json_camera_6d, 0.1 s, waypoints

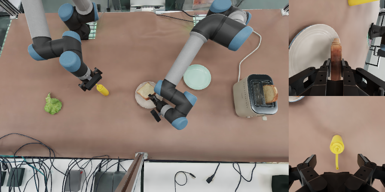R -299 -78 882, 5 25 97, -64 75 -16, 85. L 46 10 960, -49 -46 74, -40 -63 -66, 20. Camera 1046, -4 -25 -97
{"right": {"position": [-0.299, -0.078, 0.882], "rotation": [0.764, 0.616, -0.193, -0.643, 0.748, -0.160], "gripper": 0.085}, "left": {"position": [0.046, 0.010, 0.960], "rotation": [-0.770, 0.625, -0.128, -0.402, -0.631, -0.664], "gripper": 0.020}}

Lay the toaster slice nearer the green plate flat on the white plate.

{"right": {"position": [-0.299, -0.078, 0.881], "rotation": [0.762, 0.619, -0.192, -0.646, 0.746, -0.160], "gripper": 0.084}, "left": {"position": [0.047, 0.011, 0.967], "rotation": [-0.769, 0.626, -0.127, -0.402, -0.629, -0.665], "gripper": 0.040}}
